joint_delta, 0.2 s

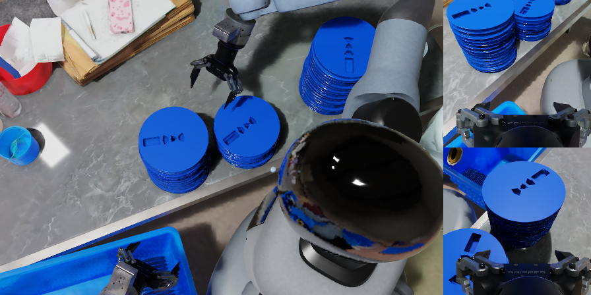R joints -122 -16 64 99 46 1 -49, 384 -264 161, 5 59 -81, 100 -9 0, 103. L joints 34 -9 22 -125 -32 23 44, 282 132 156, 4 -62 -79, -100 -6 0, 103. Camera 84 186 1311, 16 -29 -94, -87 -50 0

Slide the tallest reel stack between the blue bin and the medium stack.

R556635487577442434485500
